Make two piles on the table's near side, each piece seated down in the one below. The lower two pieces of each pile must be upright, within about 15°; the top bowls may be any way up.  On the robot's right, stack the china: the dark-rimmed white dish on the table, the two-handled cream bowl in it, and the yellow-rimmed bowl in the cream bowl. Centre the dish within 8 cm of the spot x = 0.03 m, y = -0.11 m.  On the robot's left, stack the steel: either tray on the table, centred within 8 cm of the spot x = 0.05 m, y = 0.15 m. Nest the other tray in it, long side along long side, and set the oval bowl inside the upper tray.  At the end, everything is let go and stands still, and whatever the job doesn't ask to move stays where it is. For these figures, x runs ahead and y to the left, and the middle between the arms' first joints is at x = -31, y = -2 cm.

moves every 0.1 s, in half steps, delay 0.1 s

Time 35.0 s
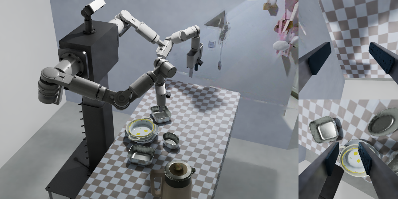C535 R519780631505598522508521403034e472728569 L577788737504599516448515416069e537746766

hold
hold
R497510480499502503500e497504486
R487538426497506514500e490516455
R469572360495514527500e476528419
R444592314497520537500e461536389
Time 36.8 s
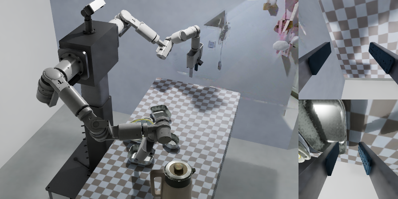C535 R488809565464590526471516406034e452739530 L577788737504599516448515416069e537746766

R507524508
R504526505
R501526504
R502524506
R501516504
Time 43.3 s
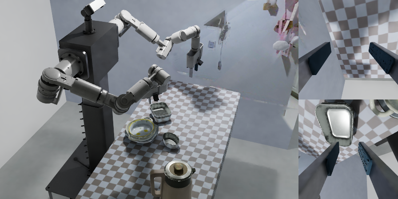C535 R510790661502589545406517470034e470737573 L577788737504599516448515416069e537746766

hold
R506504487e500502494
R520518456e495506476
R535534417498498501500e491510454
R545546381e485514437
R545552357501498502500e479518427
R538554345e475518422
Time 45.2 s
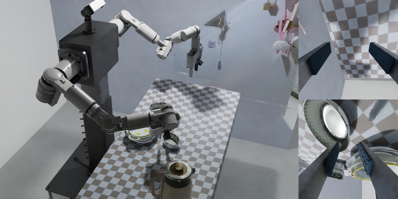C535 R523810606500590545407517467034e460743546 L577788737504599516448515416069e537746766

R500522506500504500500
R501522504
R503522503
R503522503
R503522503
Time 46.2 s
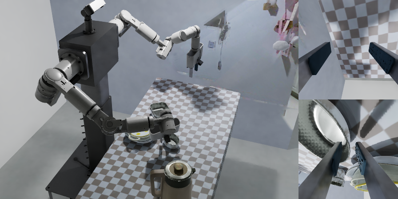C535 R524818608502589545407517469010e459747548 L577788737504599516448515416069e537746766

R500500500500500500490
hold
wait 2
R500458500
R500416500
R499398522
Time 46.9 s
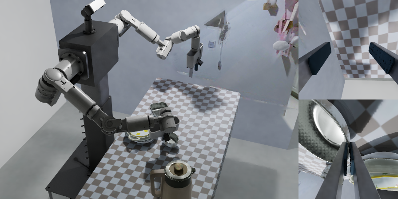C535 R523814608501590544407517468003e460746548 L577788737504599516448515416069e537746766

R493398543
R488408566
R487420580
R491456550
R497486514
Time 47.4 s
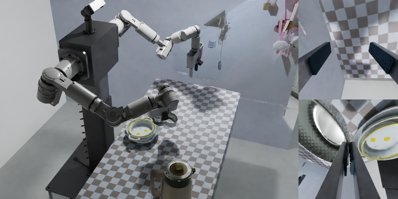C535 R522790622502589545407517469003e465737551 L577788737504599516448515416069e537746766

hold
hold
hold
R500510528e505504519
R491528597499500503497e515512565
R477542675e522516616
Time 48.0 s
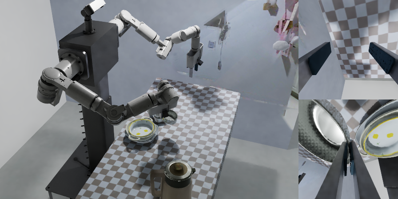C535 R521792631501590544406516469003e467737559 L577788737504599516448515416069e537746766

R461538715e516516641
R452526699501496497497e505510635
R461512636e497504591
R482504556e499500537
R497500510
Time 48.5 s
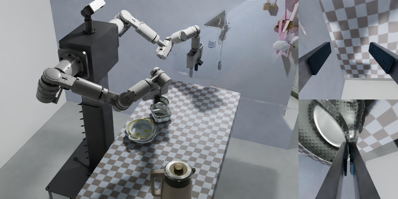C535 R512798670501590544407517467003e469739583 L577788737504599516448515416069e537746766

hold
hold
hold
R500510500
R500520500
R500524500
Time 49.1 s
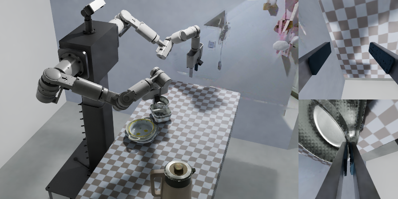C535 R513800670501590544407517468003e469740584 L577788737504599516448515416069e537746766

R500524500
R498524501
R500524500
R500524500
R500524500
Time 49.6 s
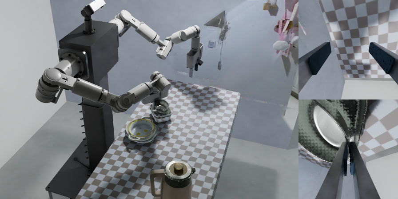C535 R513806670501590544407517468003e467742584 L577788737504599516448515416069e537746766

R500524500
R500524500
R498520501
R498516501
R500512500
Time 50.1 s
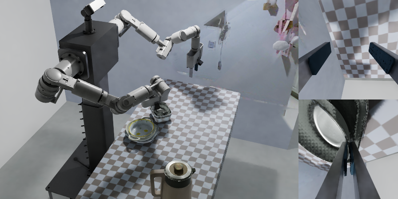C535 R513811670501590544407517468003e466745584 L577788737504599516448515416069e537746766

R500510500
R501504502500500500514
R503500501500500500511
R504498500500500500508
R503496501
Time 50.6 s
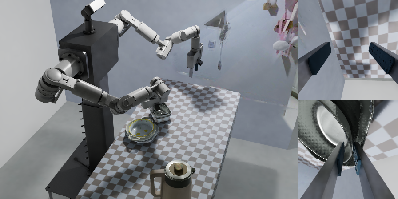C535 R513813670501590544407517468014e466745585 L577788737504599516448515416069e537746766

R493456498
R487416494
R488400473496506501540e522450462
R489400453493512503540e523442453
R496444467496506500540
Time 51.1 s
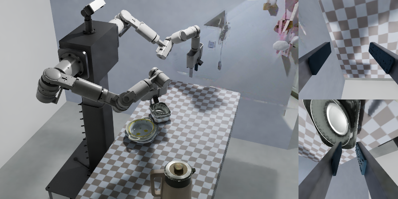C535 R510796667501590543405515471031e469739581 L577788737504599516448515416069e537746766

R501486491499500498532
R499500498500500500518
R500500500500500500505
hold
hold
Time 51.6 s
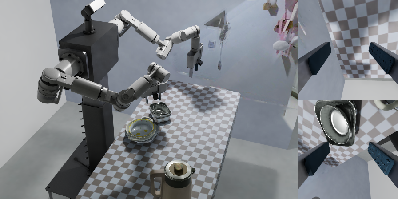C535 R511791664503591542405515473069e470735577 L577788737504599516448515416069e537746766

hold
hold
hold
hold
hold
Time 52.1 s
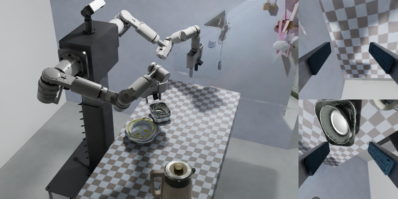C535 R511791664503591542405515473069e470735577 L577788737504599516448515416069e537746766

hold
hold
hold
hold
hold
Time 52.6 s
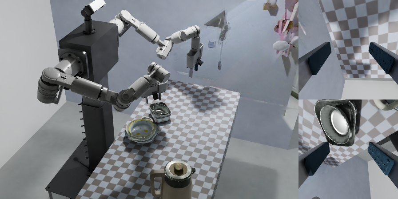C535 R511791664503591542405515473069e470735577 L577788737504599516448515416069e537746766

done
